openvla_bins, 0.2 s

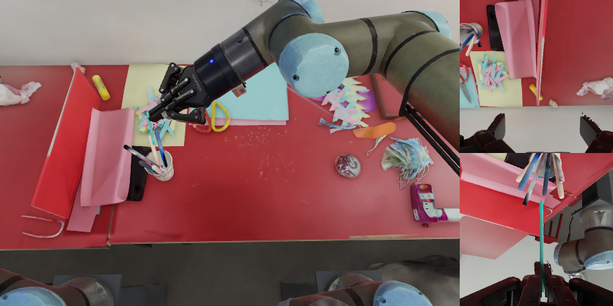R -138 -71 521, -83 49 27, 42 87 -26, 5. L -409 -131 434, -2 -5 100, -100 -1 -2, 87. Camera 754, 1 -41 -91

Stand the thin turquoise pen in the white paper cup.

128 132 138 128 128 128 1 128 128 128 128 128 128 254
